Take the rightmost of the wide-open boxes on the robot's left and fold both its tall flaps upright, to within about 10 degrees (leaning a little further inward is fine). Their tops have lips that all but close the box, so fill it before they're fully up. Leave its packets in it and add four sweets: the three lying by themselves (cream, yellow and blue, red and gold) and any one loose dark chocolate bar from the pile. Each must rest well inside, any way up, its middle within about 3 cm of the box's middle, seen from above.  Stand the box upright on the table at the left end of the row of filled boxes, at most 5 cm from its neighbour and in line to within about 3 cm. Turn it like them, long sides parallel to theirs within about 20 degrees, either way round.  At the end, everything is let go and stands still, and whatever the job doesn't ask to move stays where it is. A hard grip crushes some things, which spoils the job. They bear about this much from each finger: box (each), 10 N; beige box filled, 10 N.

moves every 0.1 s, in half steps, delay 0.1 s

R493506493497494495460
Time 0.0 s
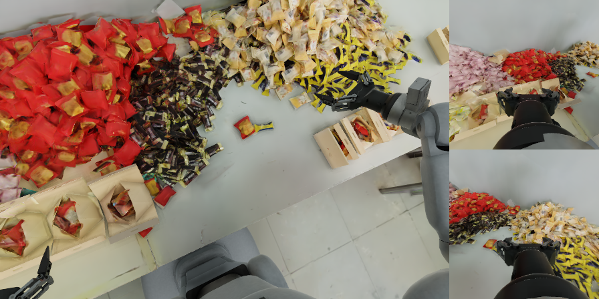C574 R603662336445560558572498570102e655625205 L429659231490559580599501512102e485611094

R486512488491486491460
R468530471481470479460
R457542459474460470473
R448548452473450462485e564372617
R447552450476446456494e550348641
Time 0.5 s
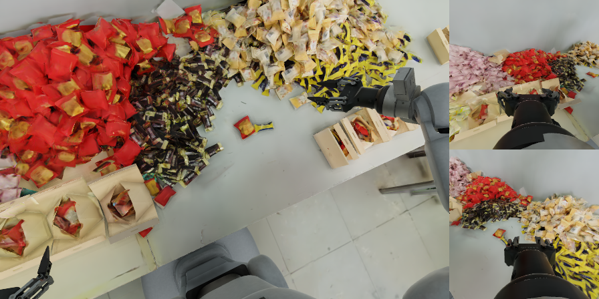C574 R596668330445576536554499584052e662614217 L429659231490559580599501512102e485611094

R447556446479444450500
R447554446483444449500
R449562446489440452500e452528606
R435568446495434455500e435570596
R431568458498440471500e441566574
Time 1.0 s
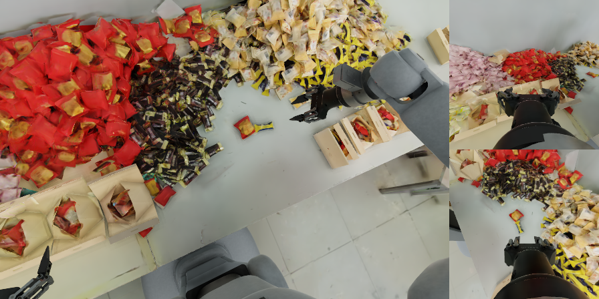C574 R585682317472596503510499600049e664596245 L429659231490559580599501512102e485611094

R438558469499456490500
R478542485501476496500
R486530486498486498500
R496514497500494500500
R496504499
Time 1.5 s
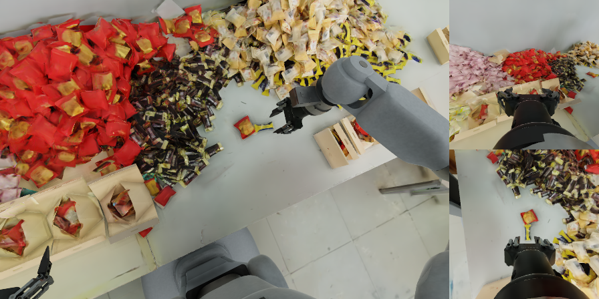C574 R576694311481598496481500598049e656606255 L429659231490559580599501512102e485611094

hold
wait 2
R498506502
R494510501500498500500
R492510499
R490510499
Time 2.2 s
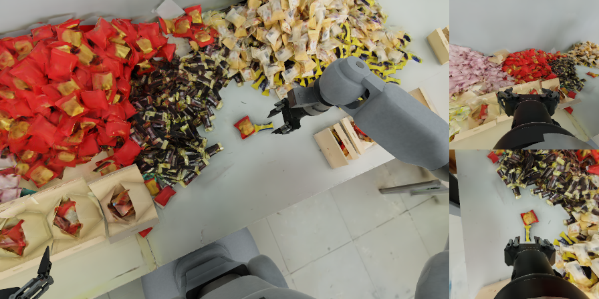C574 R575695311480598496480500598049e655607255 L429659231490559580599501512102e485611094

R490512501500498498500
R490512501e494496515
R490510501e494494513
R493510503500498500500
R493510503
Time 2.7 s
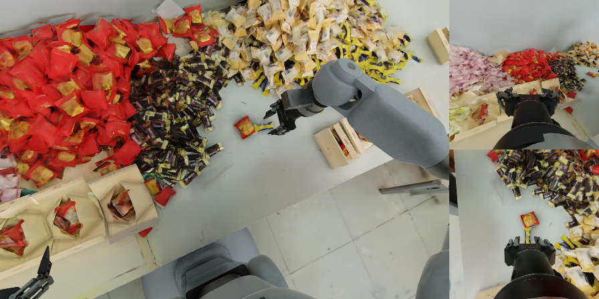C574 R573697311481598496478500598049e654607257 L429659231490559580599501512102e485611094

R490512501
R490512501
R490510501500498500500
R496510501
R498510502e499494508
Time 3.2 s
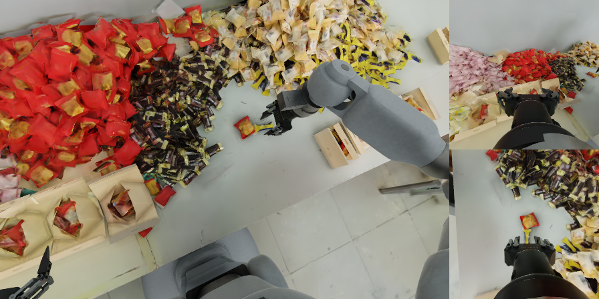C574 R571700311481598495477500597049e652609258 L429659231490559580599501512102e485611094

R498512500e499492508
R502510500
R502510500
R500510500
R498512498
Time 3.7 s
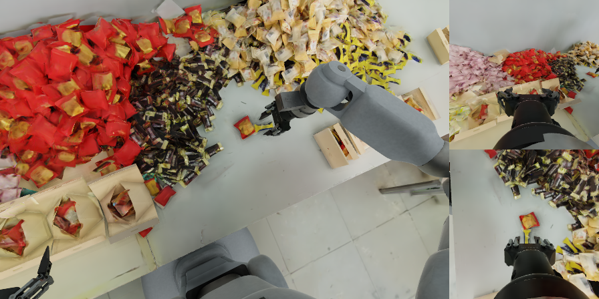C574 R571702311481598496477500597049e652608259 L429659231490559580599501512102e485611094

R500500500
R500500500
hold
hold
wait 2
R499498496500500500461
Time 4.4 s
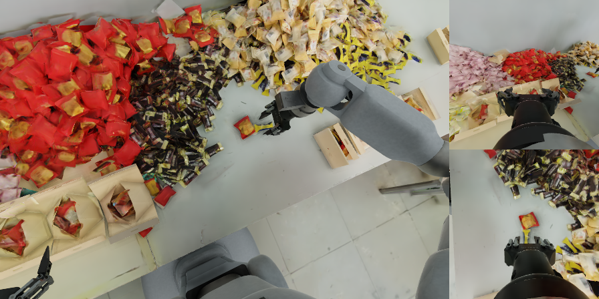C574 R571702312481598496477500597049e652608259 L429659231490559580599501512102e485611094

R499496494500500500461
R499496494500500500470
R501498496500500500489
R500500498500500500493
R500500498500500500493
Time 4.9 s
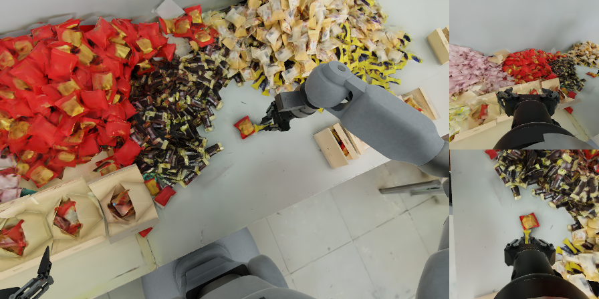C574 R570701311481598496477500597017e652608259 L429659231490559580599501512102e485611094

R500500498500500500493
R512486502500500500506 L502500502500502500495
R521474505 L503502507498506500495
R508454497499500510500 L508506515496514499492e434480494
R488440486497500518500 L511506522494518499492e410474495
R466418473496500526500 L516514527490526501492
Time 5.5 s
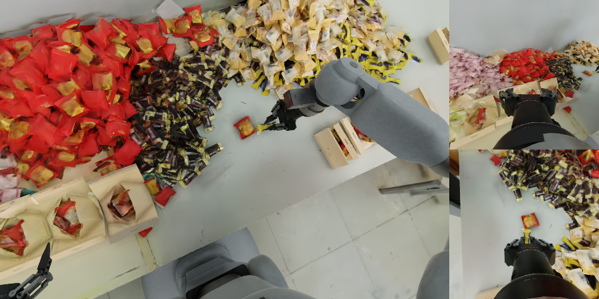C574 R572695310476597494477500597017e655604257 L430659233495560580600501505095e476609094

R446402458493498533500 L521516533488532500492
R430412437496496530500 L522514542488538502492
R423432422497496522500 L524516544488540502492e345456550
R414462398496492512500 L524516546488542502492e341442563
R415480394499490504500 L522520542487542504492
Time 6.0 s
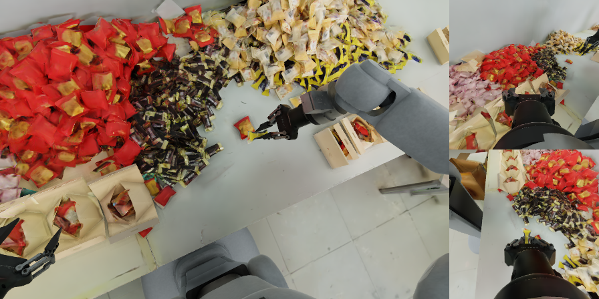C574 R556676295455589489476500597017e661597252 L437662244519568571596501473082e443602103

R408488385500488502500 L520518545487540506492
R406490381500488502500 L520518545487540506492e373426607
R406488385500488502500 L522516546489542506492e379404622
R415490388502490498500e432330658 L518520543489542508492
R416494386503492494500e386314681 L516520543488540510492
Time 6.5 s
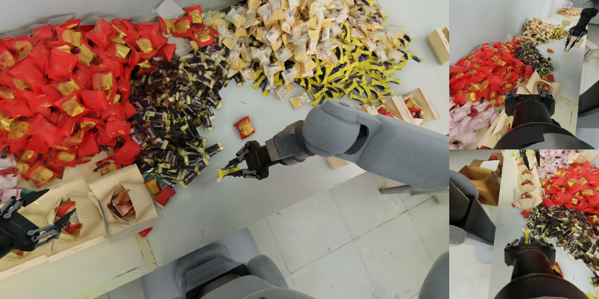C574 R534673270452586484468501595017e654597261 L445666255540576552579500439069e411583130

R411498364503492490500e338322690 L512520544490540513492
R412510354506492487500e292340692 L510518540490538513492
R422522359509490481500e258370675 L511520534490534511492
R425534378511488479500e243418636 L512516530495528509492
R412534400510488487500e257476585 L510512530495524507492
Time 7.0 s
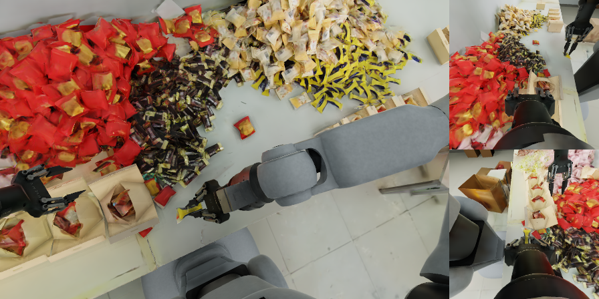C574 R509671243453586480465502594018e625579291 L450669266547583531554501416056e400554169

R408522428507488497500 L507510521495520505492
R412518451502494500500 L505506521499516506492
R436512470 L502506512499510504492
R456508483e427480501 L503504508498506502492
R479504495e455468501 L499502504500502500492
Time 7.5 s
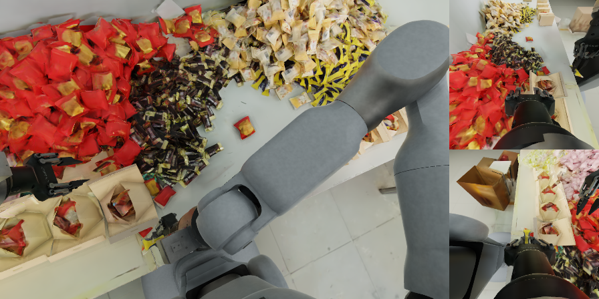C574 R491676228457588480459501591018e587580301 L452671270547585522541501409043e401549184

R491502505 L500500502500500500492
R499502506 L500500500500500500492
R497500504 L500500500500500500492
R497500504 L500500500500500500492
L500500500500500500492
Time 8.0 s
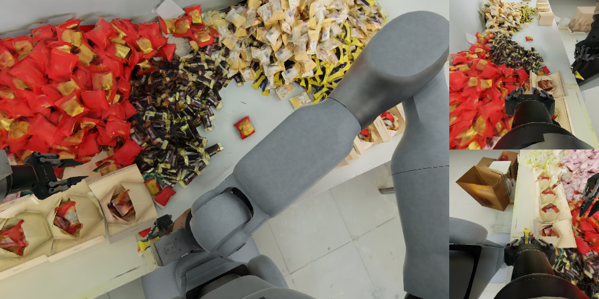C574 R489677228457588480459500591018e582576301 L452671271547585522541501409030e401549185

L500500500500500500492
L500500500500500500492
L500500500500500500492
L500500500500500500492
L500500500500500500492
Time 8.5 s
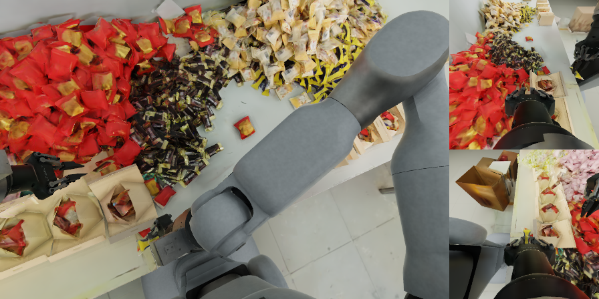C574 R489677228457588481459500591018e582576301 L452671271547585522541501409017e401549185

L500500500500500500493
L500500500500500500495
L500500500500500500495
L500500500500500500495
hold
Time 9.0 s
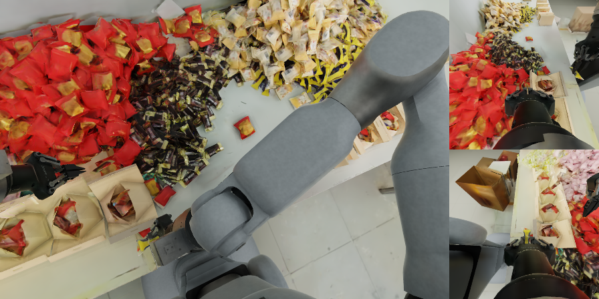C574 R489677228457588481459500591018e582576301 L452671271547585522541501409002e401549185

hold
hold
R496508499 L506512503
R492518497 L509524505
R485538492e454492497 L521552511
R479554489e438496493 L528570516
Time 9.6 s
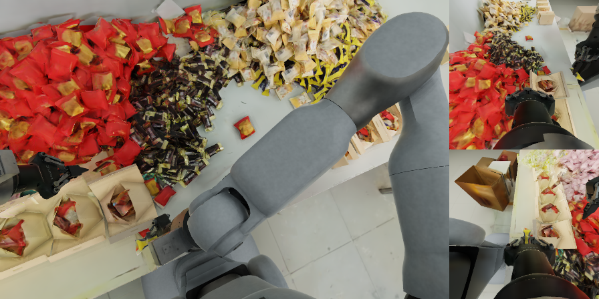C574 R488679227456588480459500591018e580577301 L454675272547585522541501409000e402551188

R481556495 L530572513
R481550495 L528562514
R485536492 L520540513
R491524495e473502494 L513526508
R493508507e482484497 L507508497
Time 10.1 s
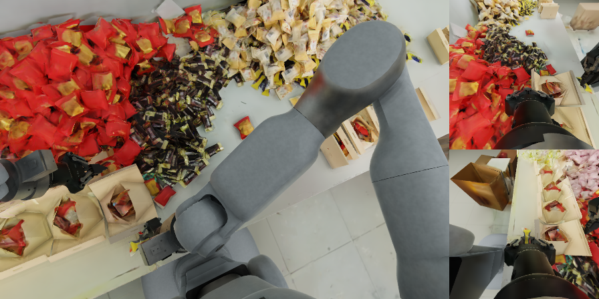C574 R483690225457588480459500591018e570580299 L461689275548585522541500409000e403557200

R493498519 L508496485
R488490529 L512490475
R488488529 L514488474
R485486532 L515488470
R485488532 L515488470
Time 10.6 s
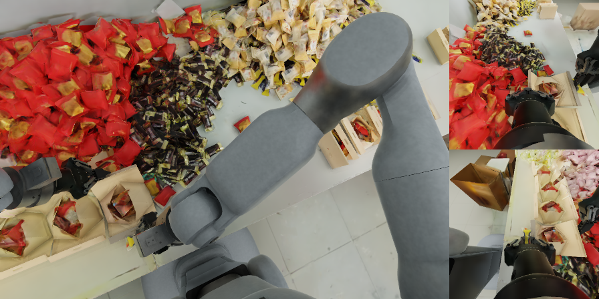C574 R481689229457588480459501591018e568576299 L463688271547585522541501409000e403556197

R485488534 L512490471
R487490530e498474500 L512490475
R493494519e496480499 L506494487
R499500510 L503498494
hold
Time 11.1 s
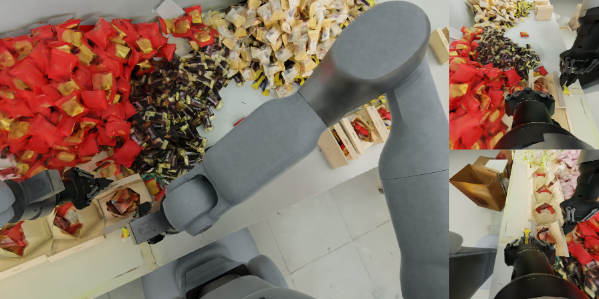C574 R478686234457588480459500591018e569571299 L465686266548585522541501409000e402555193

hold
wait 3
R505488493500500500490 L497488508
R508474485 L492478515
R497446492 L470460522
R486424502 L450450523
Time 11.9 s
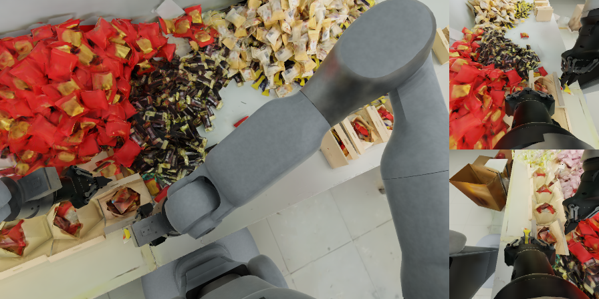C574 R480684234457588481459500591018e569569299 L464683266548585521540500409000e402554191

R465434531502500500490 L442446524
R455456548e483442489 L445452518
R443482570502500498490e471452488 L458464514
R440496580505500497490 L470478510
R454528562 L487490504
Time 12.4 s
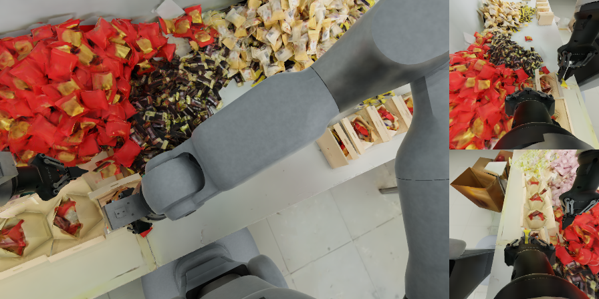C574 R471673243459589481459501591018e567559298 L453672270548585522541500409000e401550185

R468550536 L493498503
R493572507
R498578500
R512562500
R522544503
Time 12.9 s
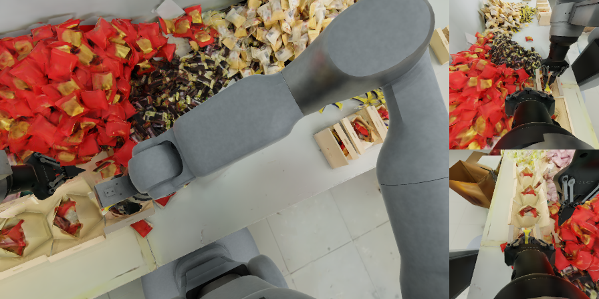C574 R466687251460590482459500591018e562565297 L452671271547585522541501409000e401550185

R521528507500500500514e523528507
R521522505498500500510e525528508
R510510499498500500507
hold
R499500494
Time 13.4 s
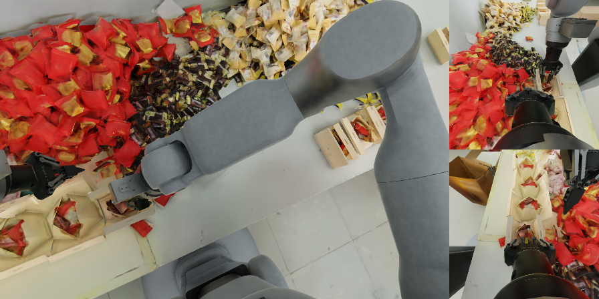C574 R470693253460590482459500591026e565569298 L452671271547585522541501409000e401550185

R499500494
R499500494
R499498496
R498498498
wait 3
R504484499
R508470501
R515432510
R522404515
R525400522500506502500
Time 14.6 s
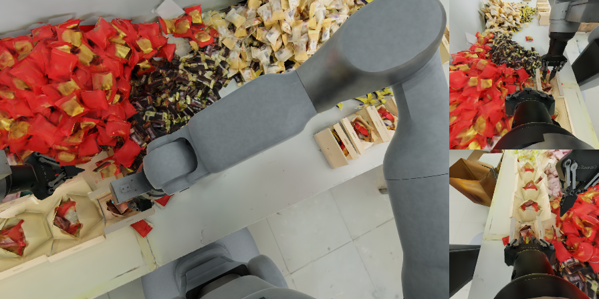C574 R473684253461590482459500591026e569565299 L452671271547585522541501409000e401550185

R529414522500512502500
R539448536502526500514
R546472547502538498514e551458495
R566496562501554496510e559468497
R577504580503564496500
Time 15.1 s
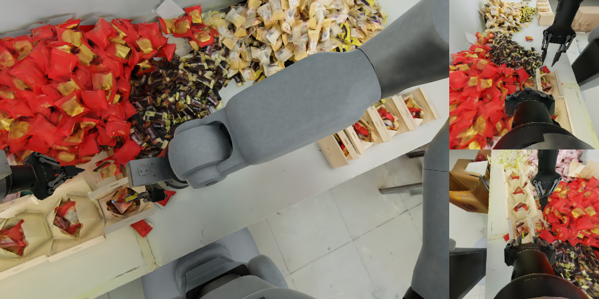C574 R482670262458590492481500598038e583554299 L452671271547585522541501409000e401550185

R587510582499570496500
R586508577497570495500
R585514579497570495500e566510494
R585518583499572496500e562518493
R589534584499568496500
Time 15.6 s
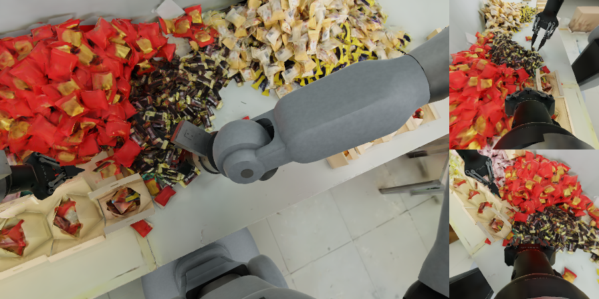C574 R502672283464592517543500590039e601555298 L452671271547585522541501409000e401550185

R587546582498564498500
R585558581498556498500
R579564578498548500500e552554491
R567562565498536500500e544552490
R553554552498528500500
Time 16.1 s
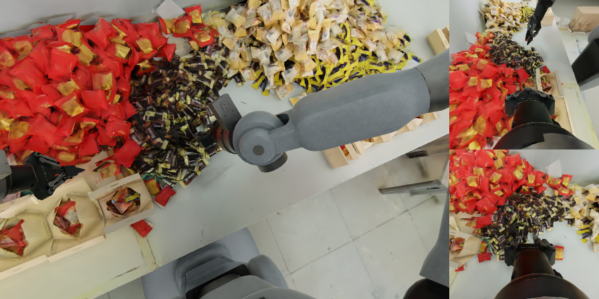C574 R522684302477592530580500560039e613564297 L452671271547585522541501409000e401550185

R533534535500518500500
R525524524500512498500
R512512512500506498500
R507506507
R504502503
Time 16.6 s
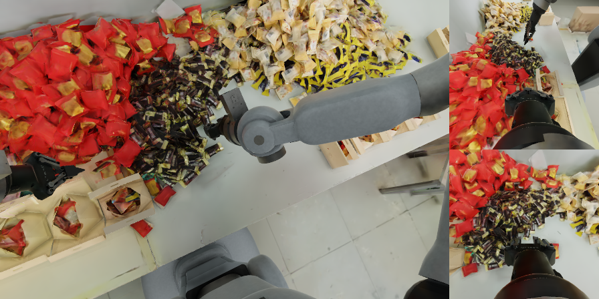C574 R528691309481593533586500550039e616569296 L452671271547585522541501409000e401550185

R504502503
R504502503
R504502503
R504502503
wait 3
R497506504500504500500
R495510505500506502500
R493508505500506502500
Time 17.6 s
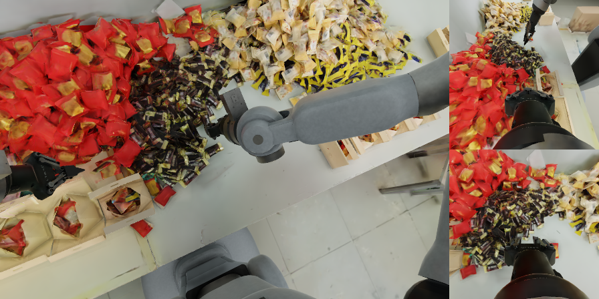C574 R528692309482593533588500548039e615569296 L452671271547585522541501409000e401550185

R493508505500506500500
R491508507500506500500
R493506505
R493508507500506500500
R493510507500508500500
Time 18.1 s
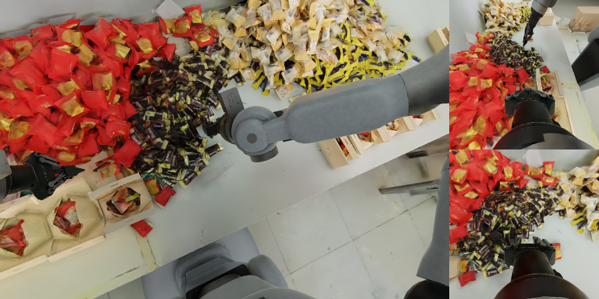C574 R528694311484593534590500544039e613571297 L452671271547585522541501409000e401550185

R491508507
R493508507502506502500
R491508507502508502500
R493508503
R491506507500504500500
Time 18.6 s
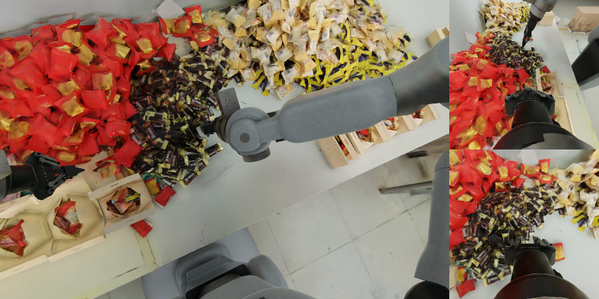C574 R527697312486593535592500538039e611574298 L452671271547585522541501409000e401550185

R493508507500508500500
R491508507500506500500
R493508503
R496506501
R496508499e504514499
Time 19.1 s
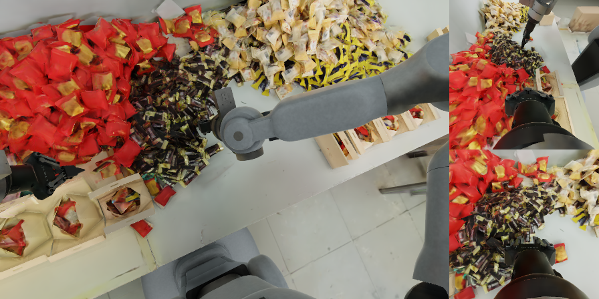C574 R526699313488593535594499534039e609576298 L452671271547585522541501409000e401550185

R496508499e504514499
R498504500
R498498502
R498496502500500500473
R498496502500500500473
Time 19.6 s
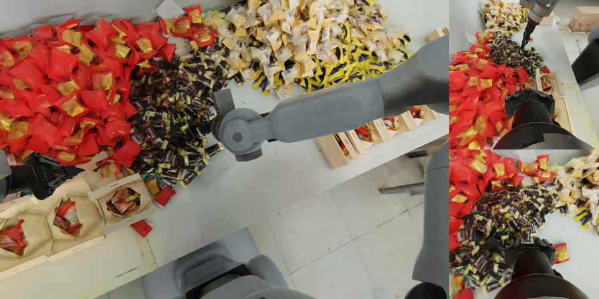C574 R526700313487593535594500534036e609578298 L452671271547585522541501409000e401550185

R498498502500500502480
R500498502500500500491
R500498500500500500491
R498498500500500500491
hold
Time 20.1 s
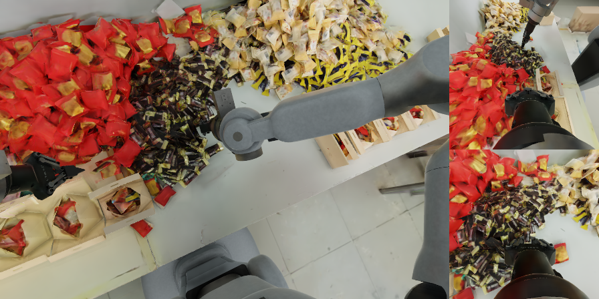C574 R526700313487593535594500534022e609577298 L452671271547585522541501409000e401550185

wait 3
R497486495502500500506
R493470493504500503500
R484434484508498503500
R481406477510496503500
R466396459509484505500e523472493
R463402446509474505500e523478493
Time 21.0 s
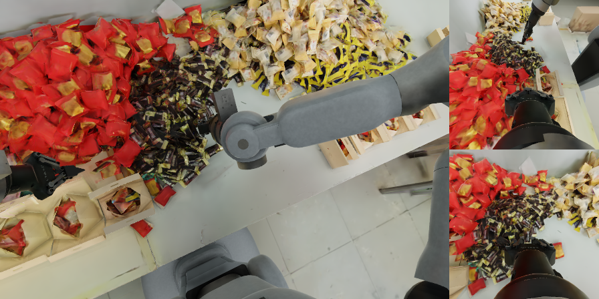C574 R522686310485590540593499537022e610572298 L452671271547585522541501409000e401550185

R456432429505458505500
R451452420503444505500
R456478415502434502500
R458494413500430500500
R462502414498430498500e502502500
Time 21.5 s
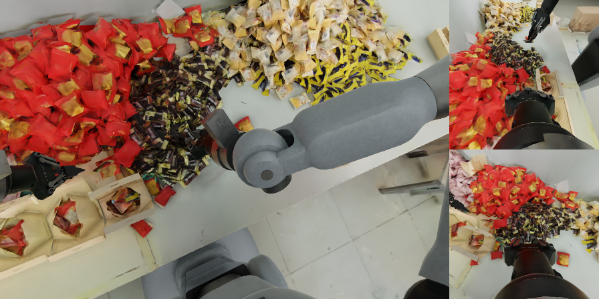C574 R510672292464588532567500575022e613566297 L452671271547585522541501409000e401550185

R460500415500430498500e493502503
R456500415500432500500
R456500415500430500500
R445502419500432498500
R435504422500432498500e393458514
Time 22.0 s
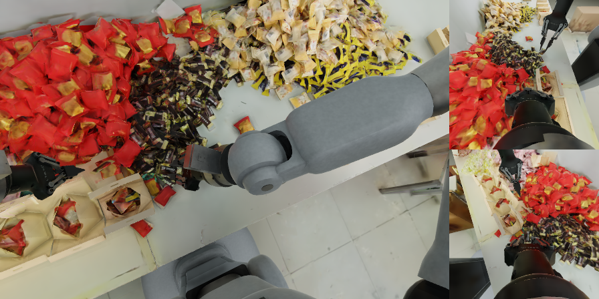C574 R498672268452588503508500600022e607563298 L452671271547585522541501409000e401550185

R418506427502440500500e369458511
R411510444504452499500
R416510455502466498500
R423506471502476500500
R450508481500486500500e433490490
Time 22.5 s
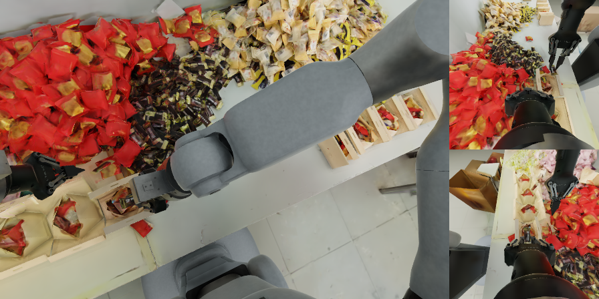C574 R478673252456588483464500593022e580557300 L452671271547585522541501409000e401550185

R467506489500492500500e451486491
R486504500
R495504503
R502504502
hold
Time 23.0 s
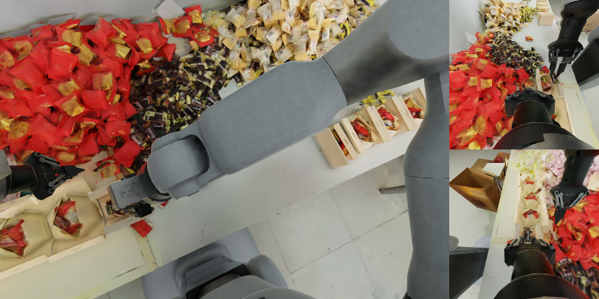C574 R472673249457588481459500591022e570556298 L452671271547585522541501409000e401550185

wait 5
R492516499500500498490
R484532496
R481556493503498494490
R481570493503498494490
R496564499
R511550508
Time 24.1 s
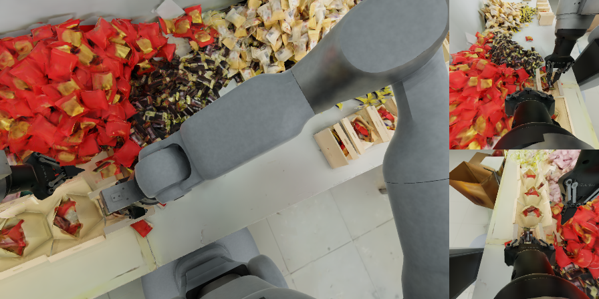C574 R469684248460590481458500591022e563562298 L452671271547585522541501409000e401550185

R517534511500502500514e517534507
R517526509500502500510e521530507
R510514503498502500507
R504504501
hold
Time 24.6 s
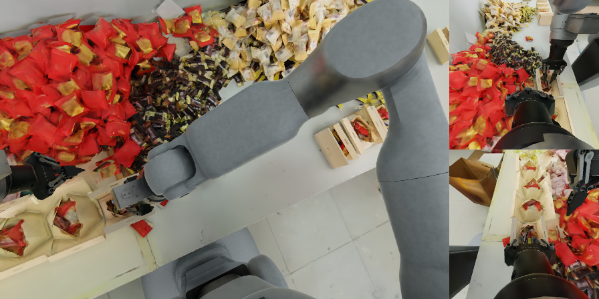C574 R471691250459590482458500591030e565568298 L452671271547585522541501409000e401550185

hold
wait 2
R506482501
R510464503
R517424509
R525394512
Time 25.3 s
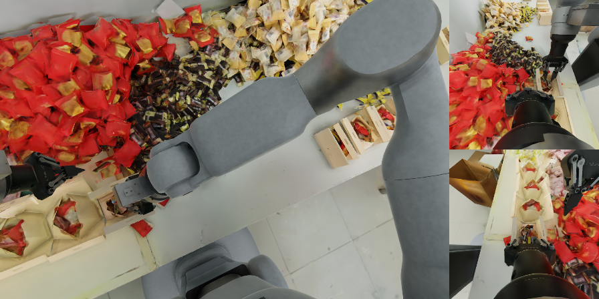C574 R473687251460590481459501591030e568565299 L452671271547585522541501409000e401550185

R539402524502498500500
R552426532
R582462550503498496533
R605488566503496494533e585438486
R616502574503498494524e590444481
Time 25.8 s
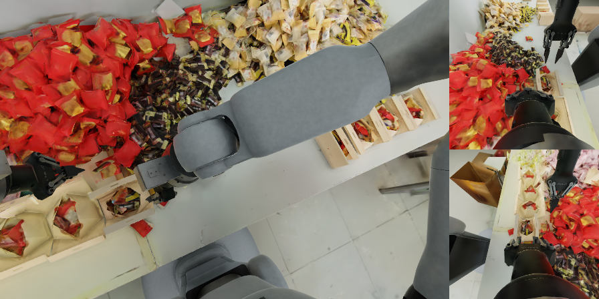C574 R487670259461590481457500590047e586549298 L452671271547585522541501409000e401550185

R620504580505498495508
R620504578
R620502578503500494500
R620502578503500494500
R616502580503498496500e600498466
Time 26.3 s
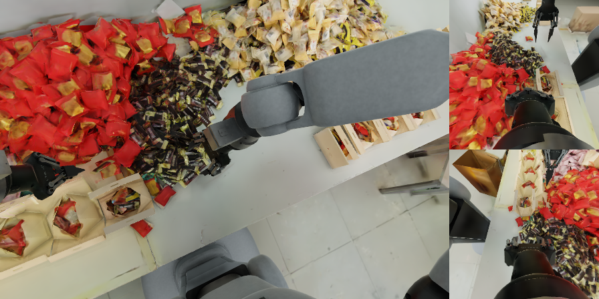C574 R517671277466592482454500589063e609541292 L452671271547585522541501409000e401550185

R619504584503500494500e601510462
R615504584
R613502583505500497500
R619502584505500495500
R617504584e570522462
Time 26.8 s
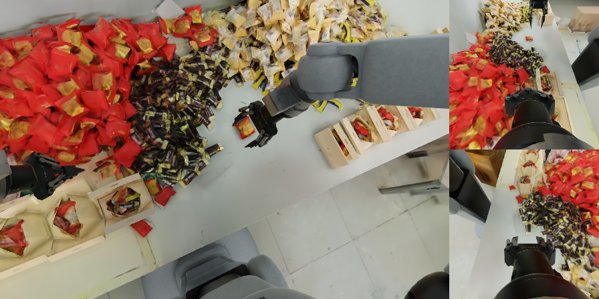C574 R547672296470594483451500587063e630541284 L452671271547585522541501409000e401550185

R617510586503502496500e568536466
R615516586502502498500
R613520583502500498500
R619528582
R620534580e523542493
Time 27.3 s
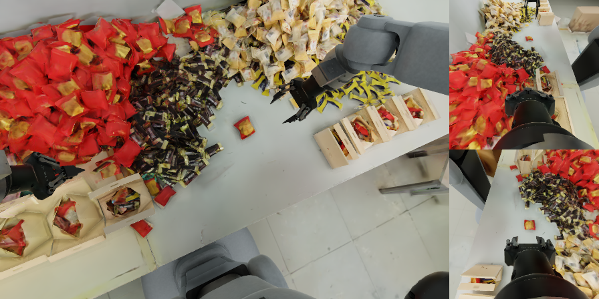C574 R576676316472595483449500586063e642547277 L452671271547585522541501409000e401550185

R620538580502502498500e518550499
R616540580
R601534571
R590530564500500498500
R558518545
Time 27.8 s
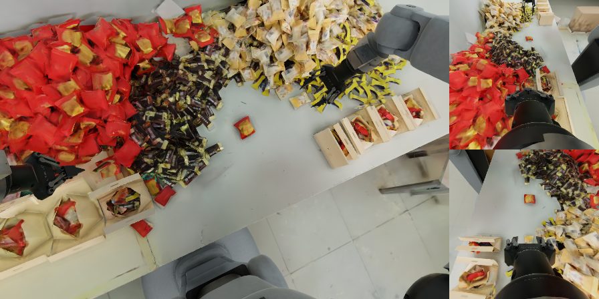C574 R603685333473595483448500585063e644556278 L452671271547585522541501409000e401550185

R537512534e499526506
R514504516e506518499
R501502508
hold
R496498501
